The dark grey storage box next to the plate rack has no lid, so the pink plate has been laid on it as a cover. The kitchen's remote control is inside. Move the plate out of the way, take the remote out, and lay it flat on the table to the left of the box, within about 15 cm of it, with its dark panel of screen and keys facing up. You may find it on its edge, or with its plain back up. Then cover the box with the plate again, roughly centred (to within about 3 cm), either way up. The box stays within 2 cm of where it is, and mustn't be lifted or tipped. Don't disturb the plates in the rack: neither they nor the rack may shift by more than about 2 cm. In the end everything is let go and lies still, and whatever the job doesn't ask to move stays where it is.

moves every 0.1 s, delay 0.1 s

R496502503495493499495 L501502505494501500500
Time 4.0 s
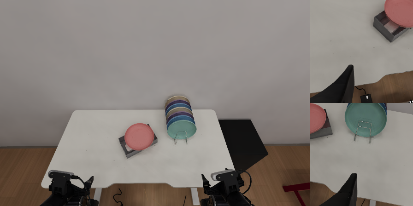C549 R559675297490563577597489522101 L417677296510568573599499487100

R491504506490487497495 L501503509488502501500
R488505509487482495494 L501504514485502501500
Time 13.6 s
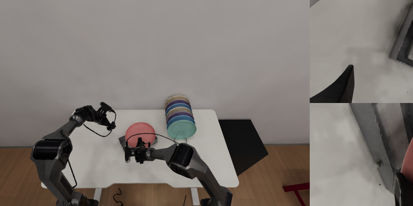C549 R477729347493586550490449586005 L425700380520592534581503442100

R529490479500503500496 L524506496499506500500
R533493474499503500496 L533509495499508500500
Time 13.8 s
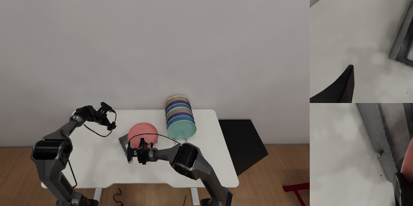C549 R481727344495587549490450586005 L427700380521592533580503441100

R523493481 L526509495499506500500
R522492481 L525509495499506500500
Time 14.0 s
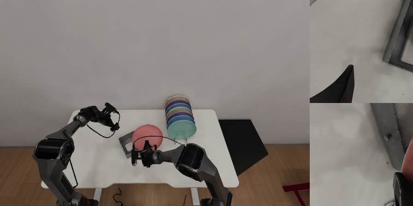C549 R488727340497587549492451587005 L433701379522592532577503437100

R525492479500501502496 L527510494498507500500
R530493475 L532512493498508500500
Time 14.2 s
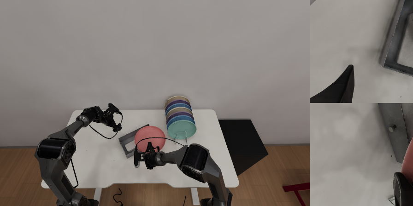C549 R492726337497588548492452587005 L437702379524592531575503434100

R523494481 L526509495498506500500
R524494481500501501496 L525507496499506500500
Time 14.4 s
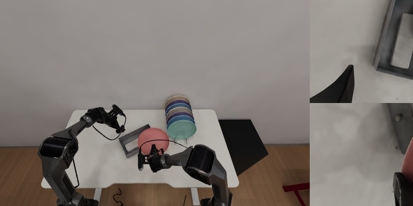C549 R497726333497588548493452588005 L442704377525593528572502430100

R526494480 L526507497499506500500
R531494476500501500496 L530508496499508500500
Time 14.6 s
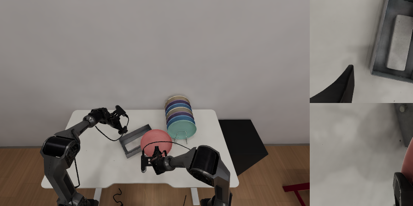C549 R501725330498588547494453588005 L446705377526593526569501428100

R524495481 L524507496499506500500
R524495481500502501496 L525507496499506500500
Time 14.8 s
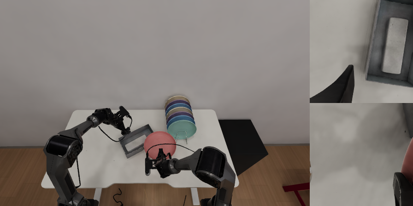C549 R507725326498588547494453588005 L451707376527593524566501425100

R527495480 L528507496499506499500
R532495477500502500496 L532508495499508499500
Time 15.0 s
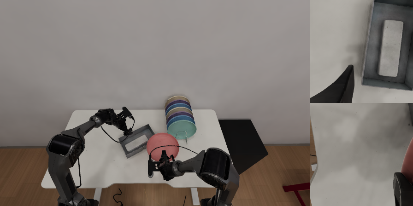C549 R511725323499589546495454589005 L455707375528593523563500422100

R526496481 L526507495499506500500
R522496484 L523506496499506500500
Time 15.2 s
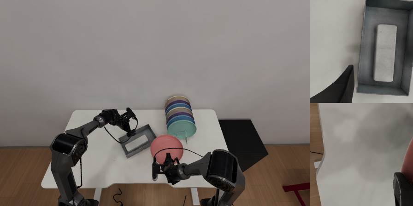C549 R515724321499589546496454589005 L459708375529593522561499420100

R519496487 L520506497499505500500
R518496489501501500496 L517505497499505500500
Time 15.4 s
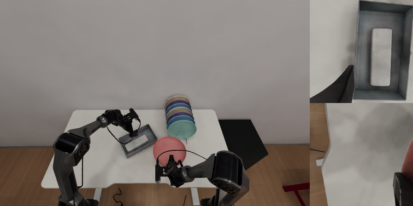C549 R520724317500589545496455589005 L464710374530593520557499418100

R516496490 L514505496499504500500
R513496492 L512504496499503500500
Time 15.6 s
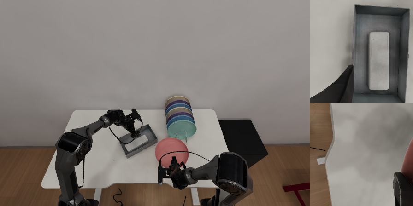C549 R523724315500589545496455589005 L467710374531593519555499417100

R511497494 L510504496
R510497495 L509503497499502501500
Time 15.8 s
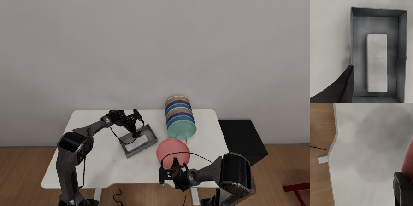C549 R525723313500589545496455589005 L469711374531593519554499416100

R510497496501501500496 L508503497
R509497496 L507503497499502500500
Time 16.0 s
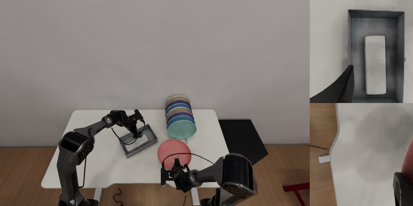C549 R526723313500590545497455589005 L471711373532593518553499415100

R509497496 L506504497
R507498497 L504503497
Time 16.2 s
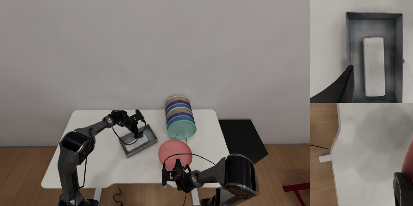C549 R527723312500590545497455589005 L472711373532593518552499415100

R505498499 L503502498
R504498500 L501501498
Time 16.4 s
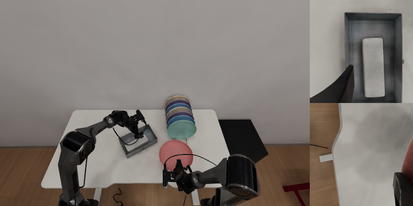C549 R528723311500590544497456590005 L472712373532593518551499414100

R502497501
R502497501 L500502499
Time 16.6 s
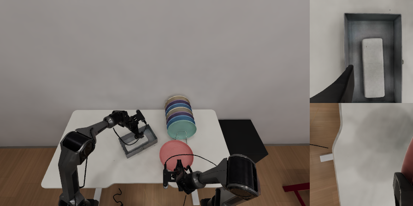C549 R528723311500590544497456590005 L473712373532593518551499414100

R502497501 L500502498
R502498501 L500501498
R502498501
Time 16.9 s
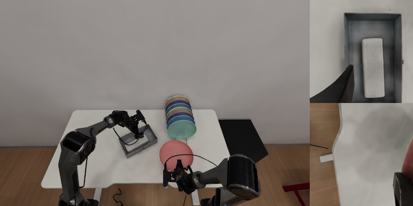C549 R528723311499590544497456590005 L473712373532593518551499414100

R502499502
R501499502
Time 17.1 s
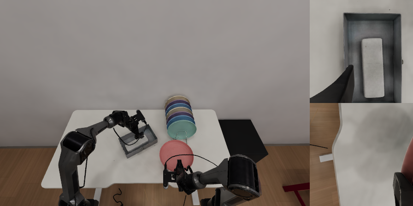C549 R529723311500589545497455589005 L473712373532593517551498414100

hold
hold
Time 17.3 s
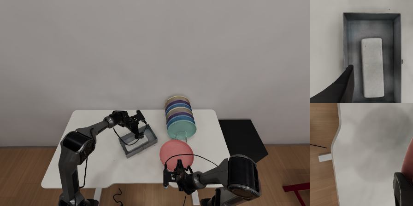C549 R529723311500589545497455589005 L473712373532593517551498414100

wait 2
L500515503496500506500
L501530505493499512500
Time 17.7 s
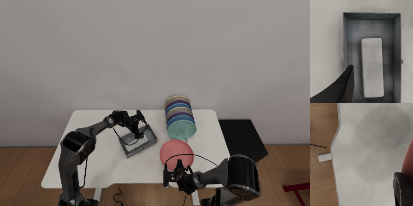C549 R529723311500589546497455589005 L473712373532593517551498414100

L500531505493499512500
L499535505493499514495
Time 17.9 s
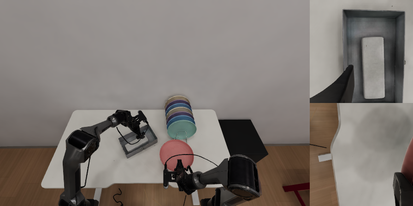C549 R529723311500589546497455589005 L473717374526596513552498415100

L499537507492498515495
L500528507494498512495
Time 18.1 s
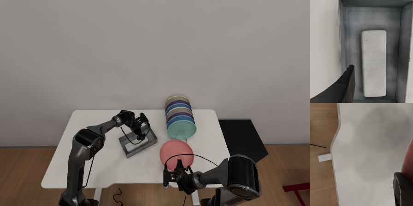C549 R529723311500589546497454589005 L473722374521597509552497415098

L498531505495499511495
L498535504495499510500
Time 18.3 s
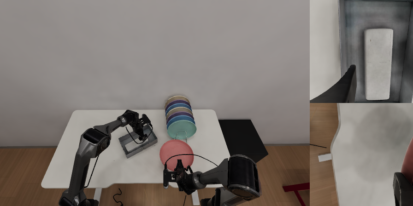C549 R529723311500589546497454589005 L474729375512599505554498416094

L499531505496499508500
L498532503497500506500
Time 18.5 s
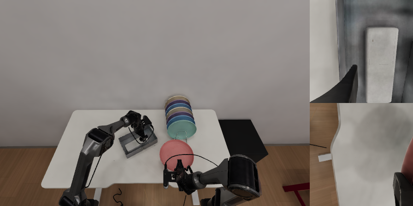C549 R529723311500589546497454589005 L474733376509600503554498416092

L498529502499500503500
L499527503
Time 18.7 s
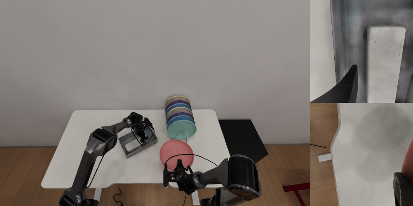C549 R529723311500589546497454589005 L473740375504600499555497416092

L499522503
L500518505502500500495
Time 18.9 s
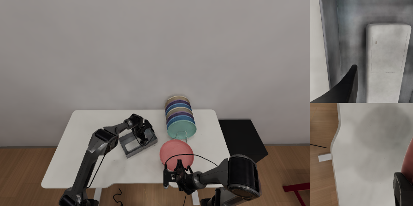C549 R529723311500589546497454589005 L473745375503600498555497417092

L500515505502500500495
L499513504502500500494
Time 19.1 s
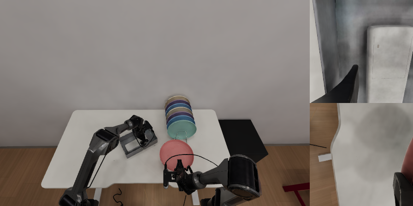C549 R529723311500589546497454589005 L473747375503600498555497417090

L500511504502501500494
L500510504502501499494
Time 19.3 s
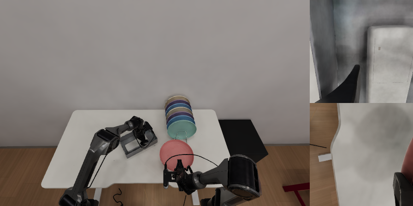C549 R529723311500589546497454589005 L473750375503600498555497417085

L499510504
L499510504
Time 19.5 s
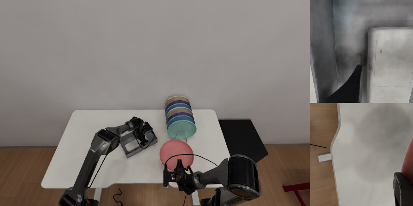C549 R529723311500589546497454589005 L473751375503600498555497417081

L498509503
L498506503
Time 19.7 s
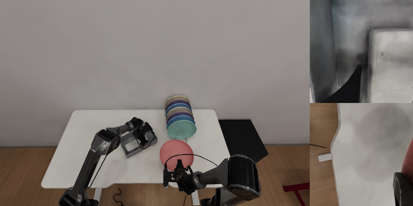C549 R529723311500589546497454589005 L473752375503600499555497417081

L498503503
L498502503
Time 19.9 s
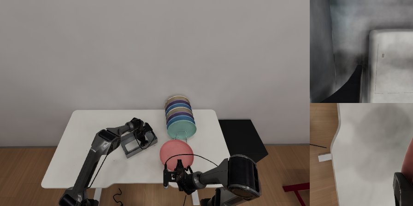C549 R529723311500589546497454589005 L473753375503600499555497417081

L498501503
L498501503
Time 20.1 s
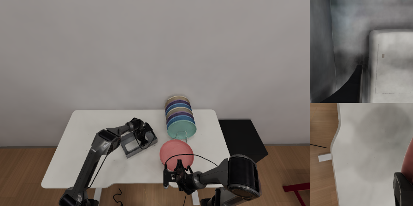C549 R529723311500589546497454589005 L473753375503600499555497417081

L498501502
L497501501
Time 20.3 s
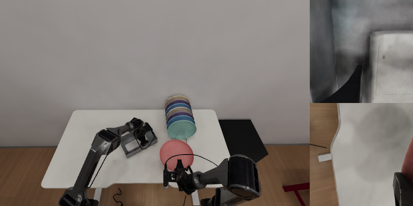C549 R529723311500589546497454589005 L473753375504600499555498417081

L497501501
L498501500
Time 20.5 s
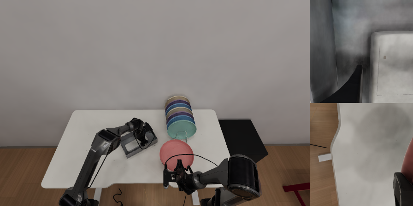C549 R529723311500589546497454589005 L473753375504600500555498416081

hold
hold
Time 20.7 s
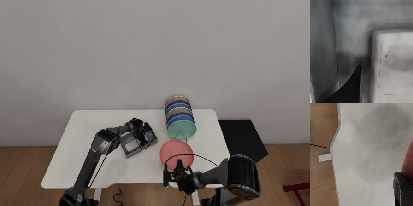C549 R529723311500589546497454589005 L473753376504600500555498416081

hold
L500500500500500500495
L500500500500500500495
L500500500500500500494
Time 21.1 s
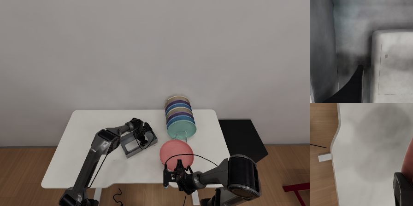C549 R529723311500589546497454589005 L473753375504600500555498416078

L500500500500500500494
L500500500500500500494
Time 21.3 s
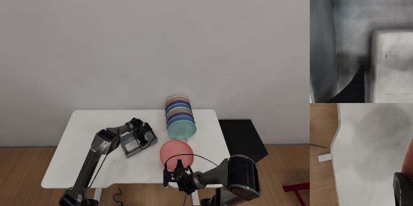C549 R529723311500589546497454589005 L473753375504600500555498416075

L500500500500500500494
L500500500500500500494
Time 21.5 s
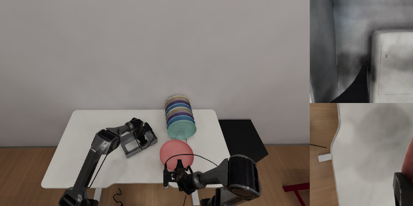C549 R529723311500589546497454589005 L473753375504600500555498416069

L500500500500500500494
L500500500500500500494
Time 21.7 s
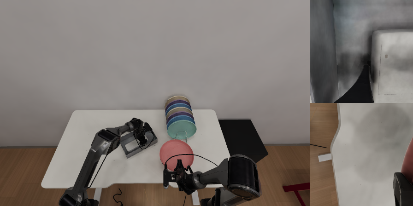C549 R529723311500589546497454589005 L473753375504600500555498416065

L500500500500500500494
L500500500500500500494
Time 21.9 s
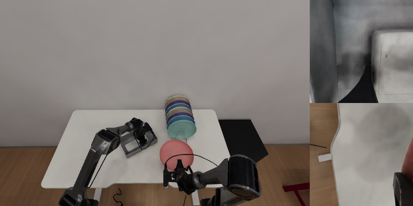C549 R529723311500589546497454589005 L473753375504600500555498416062

L500500500500500501494
L500500500500500501494
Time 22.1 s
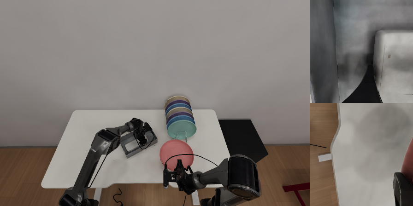C549 R529723311500589546497454589005 L473753376504600500555498416058

L500500500500500500495
L501500500500500500495
